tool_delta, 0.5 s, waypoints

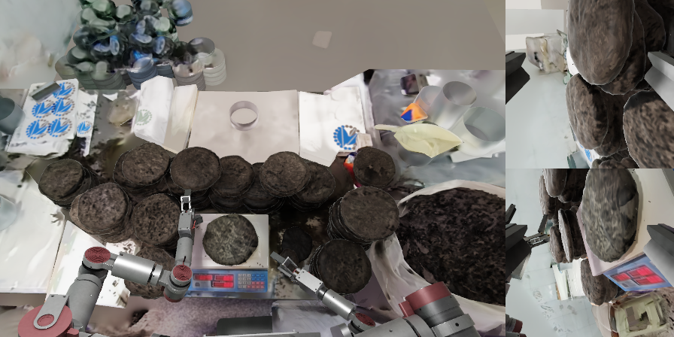R 67 1178 262, -70 40 60, 30 92 -26, 81. L -254 1163 492, -9 45 89, 4 89 -45, 81. Camera 1502, -1 88 47, 100 1 0

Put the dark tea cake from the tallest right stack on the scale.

done
